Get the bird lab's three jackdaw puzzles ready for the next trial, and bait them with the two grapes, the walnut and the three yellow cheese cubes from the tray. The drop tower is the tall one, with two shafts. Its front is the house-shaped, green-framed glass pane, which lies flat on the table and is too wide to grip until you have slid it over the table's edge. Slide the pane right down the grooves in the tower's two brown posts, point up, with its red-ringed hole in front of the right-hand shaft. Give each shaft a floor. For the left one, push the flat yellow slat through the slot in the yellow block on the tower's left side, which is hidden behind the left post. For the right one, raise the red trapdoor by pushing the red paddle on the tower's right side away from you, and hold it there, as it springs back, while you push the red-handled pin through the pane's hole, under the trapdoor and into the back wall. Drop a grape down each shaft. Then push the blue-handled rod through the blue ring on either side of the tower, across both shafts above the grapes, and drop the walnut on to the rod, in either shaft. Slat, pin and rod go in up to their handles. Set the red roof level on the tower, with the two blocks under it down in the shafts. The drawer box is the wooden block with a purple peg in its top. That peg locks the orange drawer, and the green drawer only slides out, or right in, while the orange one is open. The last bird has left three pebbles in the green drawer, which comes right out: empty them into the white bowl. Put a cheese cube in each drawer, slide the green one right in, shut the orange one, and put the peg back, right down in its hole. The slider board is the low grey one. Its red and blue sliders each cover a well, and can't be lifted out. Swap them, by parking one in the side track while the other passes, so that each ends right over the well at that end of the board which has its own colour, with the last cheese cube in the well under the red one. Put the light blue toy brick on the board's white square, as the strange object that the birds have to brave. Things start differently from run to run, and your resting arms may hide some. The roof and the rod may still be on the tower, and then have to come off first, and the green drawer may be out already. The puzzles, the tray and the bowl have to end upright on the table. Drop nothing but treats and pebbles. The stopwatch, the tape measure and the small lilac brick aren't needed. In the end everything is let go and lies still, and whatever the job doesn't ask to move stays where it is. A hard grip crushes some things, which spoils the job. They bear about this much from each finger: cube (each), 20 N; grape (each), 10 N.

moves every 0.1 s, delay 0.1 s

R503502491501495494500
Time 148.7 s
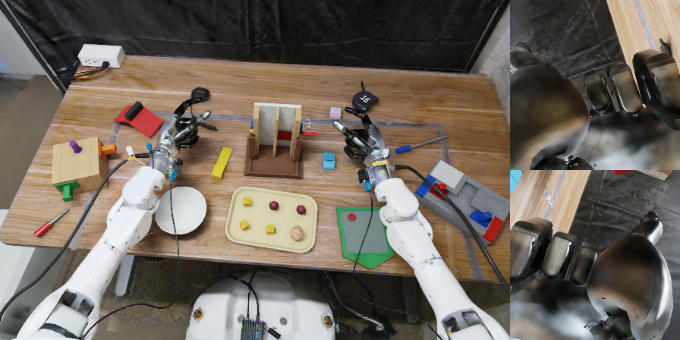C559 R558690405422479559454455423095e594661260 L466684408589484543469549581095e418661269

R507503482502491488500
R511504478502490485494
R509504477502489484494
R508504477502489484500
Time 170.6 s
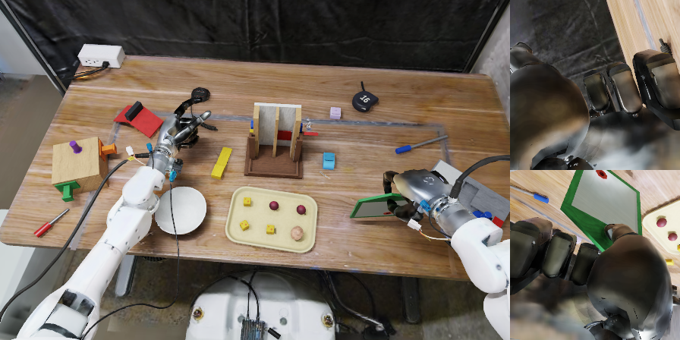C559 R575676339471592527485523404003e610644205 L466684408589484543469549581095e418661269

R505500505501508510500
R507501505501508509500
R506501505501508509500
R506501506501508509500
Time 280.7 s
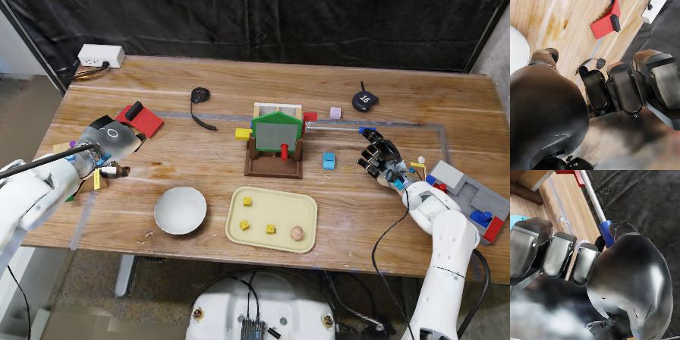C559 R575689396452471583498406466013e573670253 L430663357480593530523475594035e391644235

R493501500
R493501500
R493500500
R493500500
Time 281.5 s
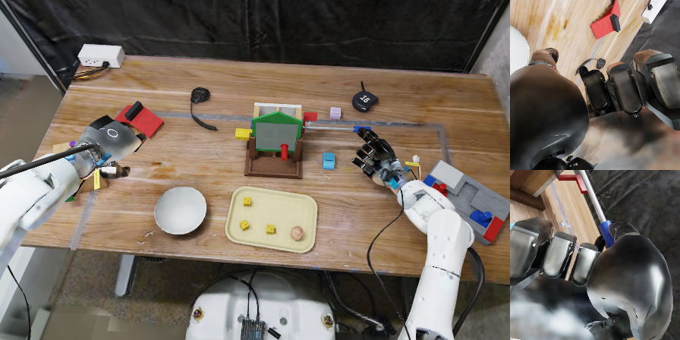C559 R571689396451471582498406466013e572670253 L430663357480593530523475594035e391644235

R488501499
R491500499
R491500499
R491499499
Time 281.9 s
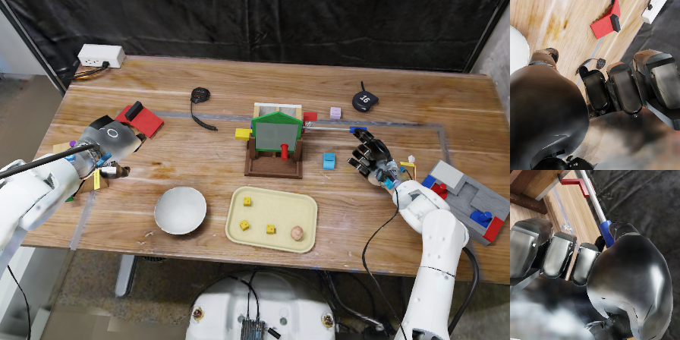C559 R569689396451471582498406466013e570670252 L430663357480593530523475594035e391644235

R489500500
R489500500
R490500499
R490500499
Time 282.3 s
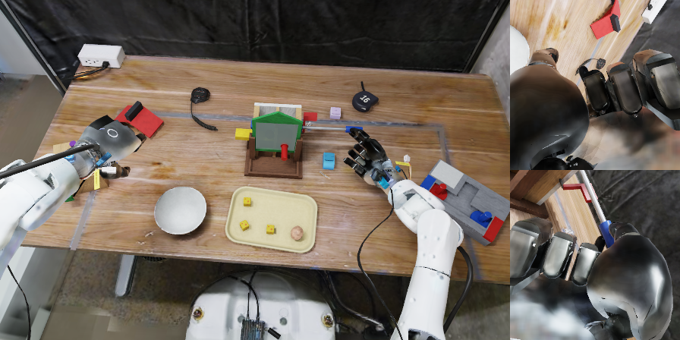C559 R566689396451471582498406466013e569670252 L430663357480593530523475594035e391644235

R490500499
R490500499
R490500500
R490500500
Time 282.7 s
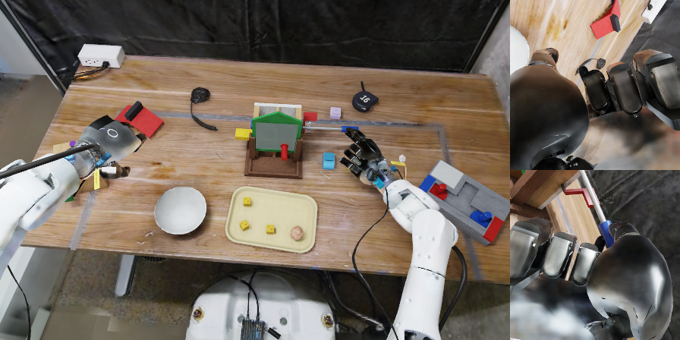C559 R563689396451471582498406466013e567671252 L430663357480593530523475594035e391644235

R490500499
R490500499
R490500499
R490500499
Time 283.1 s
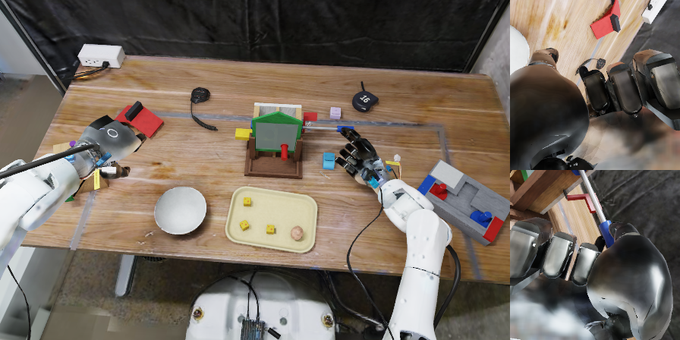C559 R560689397451471582498406466013e565671252 L430663357480593530523475594035e391644235

R490500500
R490500500
R490500499
R491500499
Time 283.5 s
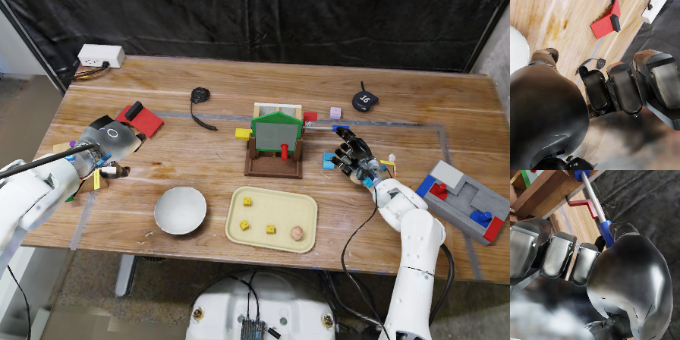C559 R556689397451471582498406466013e564671252 L430663357480593530523475594035e391644235

R490501499
R490500499
R490500499
R491500500
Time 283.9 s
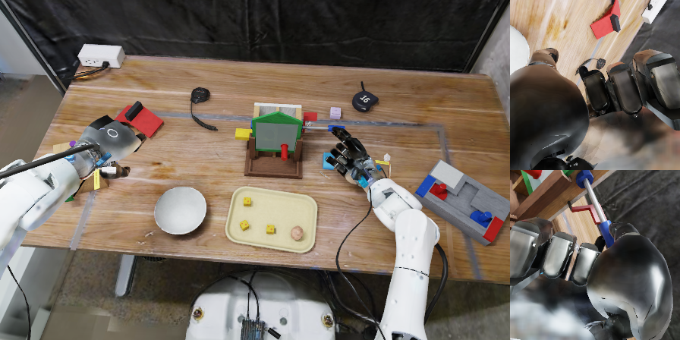C559 R554689397451471582498406466013e562671251 L430663357480593530523475594035e391644235

R490501500
R490501499
R489500499
R487500499
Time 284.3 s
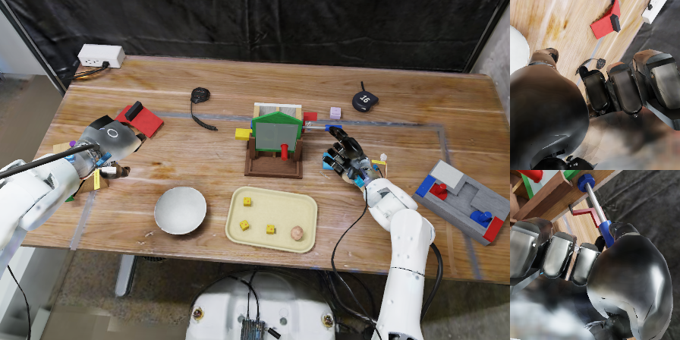C559 R551689397451471582498406466013e561671251 L430663357480593530523475594035e391644235

R489501499e503500498
R490501499e504500498
R490501499
R488501499
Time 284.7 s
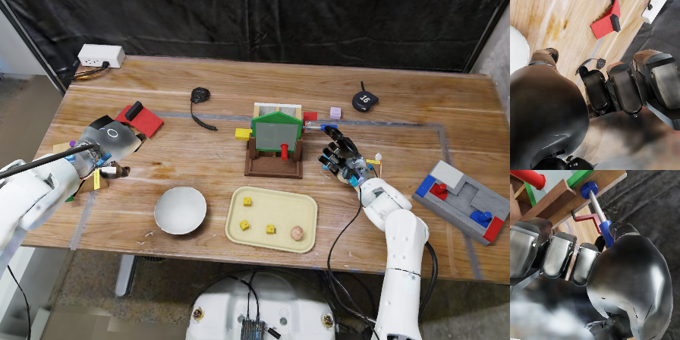C559 R549689398451471582498406466013e561671251 L430663357480593530523475594035e391644235

R487501499
R486501499
R488501499
R489501499
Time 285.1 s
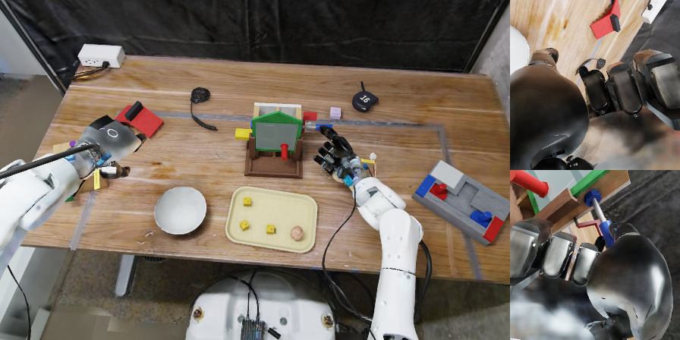C559 R545689398451471582498406466013e560671251 L430663357480593530523475594035e391644235

R489501499
R489501499
R489501499e503500498
R488501499e504500498
